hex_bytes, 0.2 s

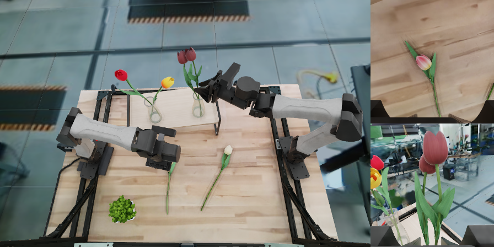R 17 709 489, -84 3 55, 55 15 82, 31. L -137 882 221, 12 98 13, 96 -9 -26, 49. Camera 1035, -5 90 43, 100 5 0

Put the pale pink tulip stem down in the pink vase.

8177F974680080080097979E8539C888075D77358A
